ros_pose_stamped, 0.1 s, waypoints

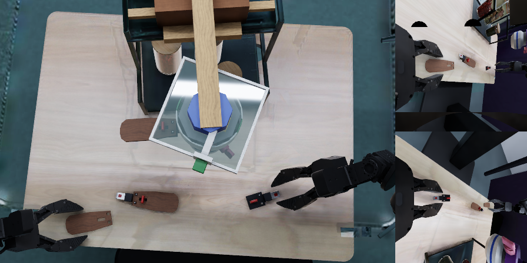R 266 -134 61, -22 62 -75, 94 34 0, 35. L 170 333 16, 18 -70 -69, -97 -24 -1, 60. Camera 167 53 1206, 20 1 -98, 6 -100 0
right_pose: {position: {x: 0.2658, y: -0.1344, z: 0.0609}, orientation: {x: -0.537, y: -0.767, z: -0.202, w: 0.287}}
right_gripper: {position: 0.0354}
left_pose: {position: {x: 0.1696, y: 0.3334, z: 0.0157}, orientation: {x: 0.725, y: -0.568, z: 0.310, w: 0.238}}
left_gripper: {position: 0.0602}

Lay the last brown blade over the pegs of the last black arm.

right_pose: {position: {x: 0.2659, y: -0.1344, z: 0.0610}, orientation: {x: -0.542, y: -0.763, z: -0.204, w: 0.285}}
right_gripper: {position: 0.0360}
left_pose: {position: {x: 0.1687, y: 0.3344, z: 0.0164}, orientation: {x: 0.727, y: -0.567, z: 0.307, w: 0.237}}
left_gripper: {position: 0.0505}
